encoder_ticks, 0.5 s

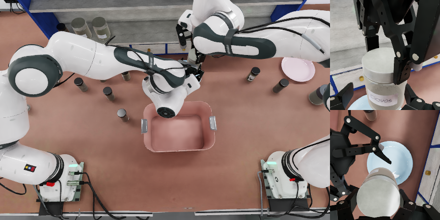R joints 32 15 10 -104 -4 121 -59, 477 -116 237, 1 0 -100, 98 21 1, 72. L joints -17 44 -51 -109 131 119 -124, 468 -101 195, 86 -36 -36, -39 -92 -1, 86. Camera -88 27 1045, 35 0 -94, -1 -100 -1
2413,2224,2157,861,2002,3419,1379,72,1854,2551,1464,809,3534,3406,638,86

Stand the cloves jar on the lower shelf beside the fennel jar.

2413,2224,2157,861,2002,3420,1379,32,1829,2592,1482,853,3569,3404,633,86
